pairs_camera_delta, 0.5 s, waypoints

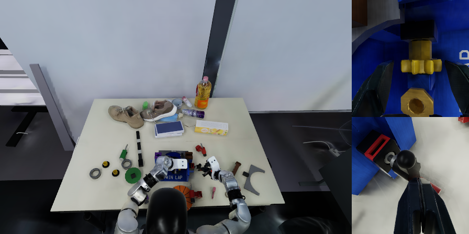R 149 292 1009, -61 -3 79, 76 -29 58, 0. L 19 278 1007, 49 33 81, -2 93 -37, 56. Camera 987, 3 -66 -75

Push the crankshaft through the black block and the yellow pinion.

R: position x=-13 y=-4 z=-2 rotation rx=-0.2 ry=+0.0 rz=+0.3 | L: position x=-2 y=-1 z=-2 rotation rx=-0.1 ry=-0.1 rz=-0.1 grip=+2
